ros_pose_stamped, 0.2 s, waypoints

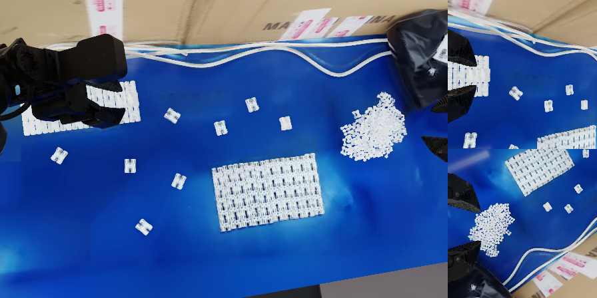R 266 -285 141, 18 29 -94, 86 -51 0, 43. L 373 165 27, 2 -54 -84, -100 -4 0, 28. Camera 184 179 851, 11 -20 -97, -14 -97 19
right_pose: {position: {x: 0.2662, y: -0.2852, z: 0.1411}, orientation: {x: -0.856, y: -0.486, z: -0.154, w: 0.085}}
right_gripper: {position: 0.0435}
left_pose: {position: {x: 0.3735, y: 0.1646, z: 0.0275}, orientation: {x: 0.690, y: -0.666, z: 0.203, w: 0.195}}
left_gripper: {position: 0.0277}

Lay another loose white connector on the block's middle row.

right_pose: {position: {x: 0.2664, y: -0.2850, z: 0.1413}, orientation: {x: -0.856, y: -0.486, z: -0.154, w: 0.084}}
right_gripper: {position: 0.0450}
left_pose: {position: {x: 0.3724, y: 0.1626, z: 0.0435}, orientation: {x: 0.690, y: -0.667, z: 0.203, w: 0.195}}
left_gripper: {position: 0.0298}
